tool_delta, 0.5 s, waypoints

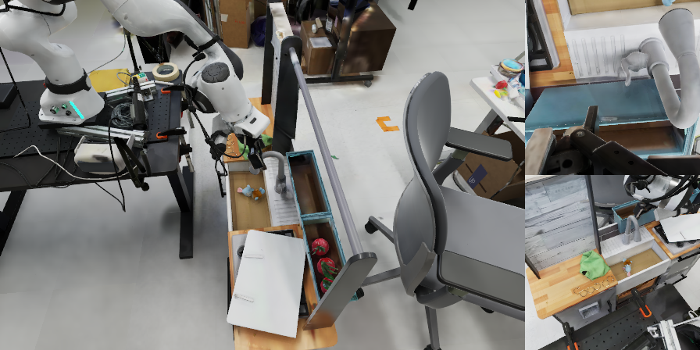R 4 762 651, 34 94 3, -5 -1 100, 89. Camera 1160, 0 79 61, 100 0 0

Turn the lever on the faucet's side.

R501422558498501497500
